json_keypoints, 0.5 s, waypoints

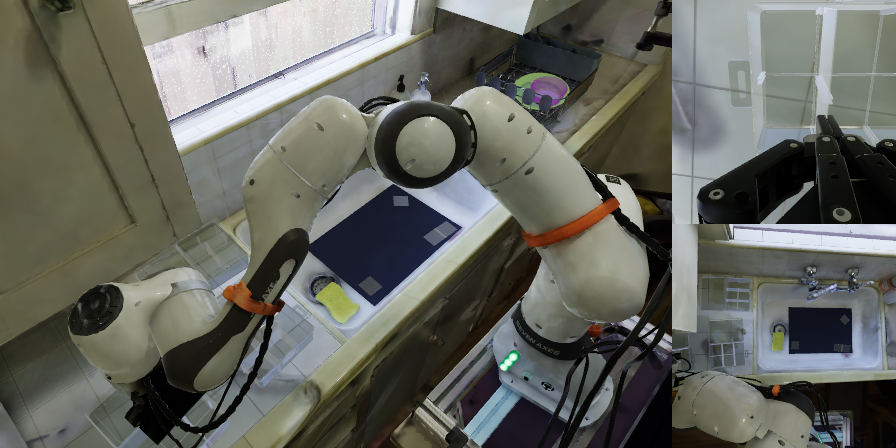R 371 589 71, 3 -2 -100, -20 98 -2, 1. Camera -49 565 868, 51 -46 -73, -67 -74 0
{"arm": {"points": [367.2, 590.4, 190.8, 372.7, 578.2, 71.0, 368.5, 598.8, 70.6]}}

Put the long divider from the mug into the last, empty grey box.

{"arm": {"points": [365.9, 589.3, 185.9, 373.2, 578.2, 66.2, 369.2, 597.8, 65.8]}}
